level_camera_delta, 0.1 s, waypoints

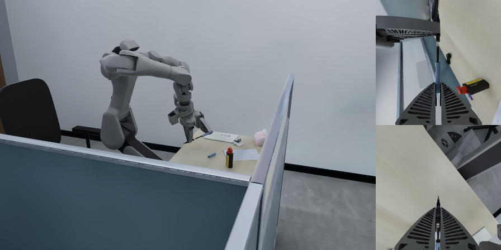R 8 695 1666, 10 96 27, -44 -20 87, 8. L 122 672 1731, 45 20 -87, 13 95 28, 9. Camera 869, 0 34 94, 100 0 0

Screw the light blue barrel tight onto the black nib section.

R499500500500499501492 L482504492501500499491
